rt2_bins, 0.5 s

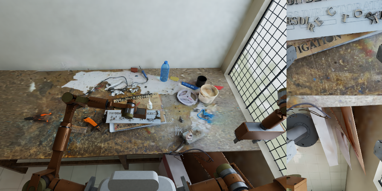R 196 -532 333, -1 2 -100, -1 -100 -2, 84. L 446 30 139, 23 -2 -97, -13 -99 -1, 84. Camera -85 -40 1053, 63 1 -78, 0 -100 -2

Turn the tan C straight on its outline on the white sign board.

0 128 128 128 128 128 128 1 140 119 120 127 121 134 0
